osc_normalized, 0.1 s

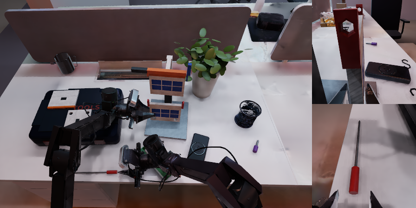R 281 171 45, -7 90 -42, 100 7 -1, 30. L 479 57 139, -5 -100 -3, -100 5 4, 11. Camera 4 -4 815, 61 6 -79, 5 -100 -3

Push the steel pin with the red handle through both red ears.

[-0.005, 0.002, -0.008, 0.000, 0.000, 0.000, 0.32, 0.002, -0.004, 0.006, 0.003, 0.002, -0.005, 1.00]
